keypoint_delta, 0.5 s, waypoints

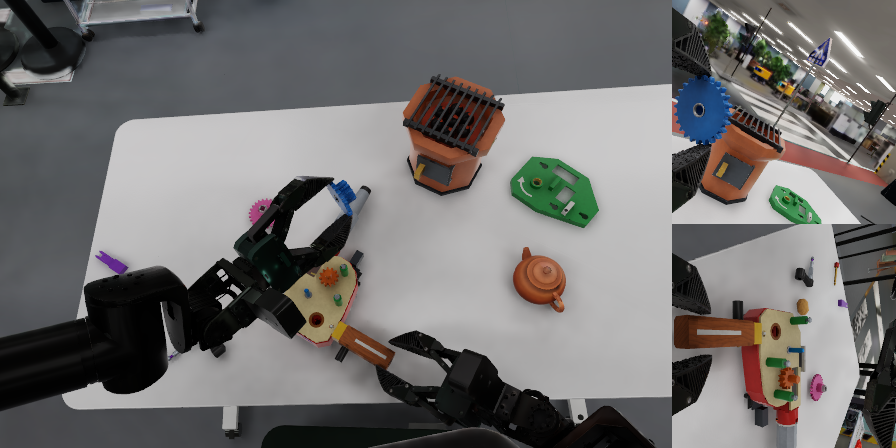R 9 794 142, -74 50 45, 52 0 85, 39. L -50 634 340, 69 10 71, 33 84 -44, 63. Camera 854, -8 90 42, 100 9 0

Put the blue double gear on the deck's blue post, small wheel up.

R500500500498500496503500504 L526468473497390515503466473
